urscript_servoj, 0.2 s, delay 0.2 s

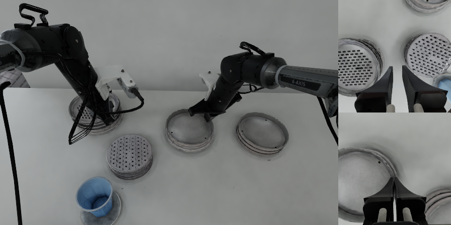R joints 25 127 -99 0 52 -1, 450 -91 47, 23 10 -97, 41 -91 0, 2. L joints -8 107 -84 -13 64 52, 386 197 111, 12 -17 -98, -85 -53 -1, 16. Camera 23 48 496, 70 -3 -71, -1 -100 3
servoj([0.4371, 2.2214, -1.7257, 0.0032, 0.8998, -0.0090]) # right
rq_move(249) # right
servoj([-0.1389, 1.8654, -1.4714, -0.2204, 1.1155, 0.9113]) # left
rq_move(211) # left

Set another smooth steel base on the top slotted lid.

servoj([0.4373, 2.2291, -1.7135, 0.0028, 0.8785, -0.0114]) # right
rq_move(255) # right
